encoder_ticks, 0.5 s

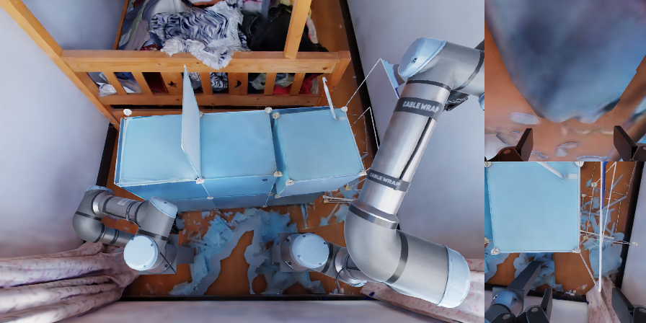R joints -112 -90 -61 -119 90 -28, 362 -592 1149, 0 0 -100, 11 -99 0, 66. L joints -16 -205 -100 3 77 -21, 216 357 25, 8 -55 -83, 99 14 0, 87. Camera -31 -54 1786, 37 -1 -93, -2 -100 0
777,1023,1354,692,3073,1724,66,1863,-288,914,2088,2922,1813,87

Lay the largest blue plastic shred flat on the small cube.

777,1023,1354,692,3073,1724,66,1855,-312,954,2071,2924,1815,88
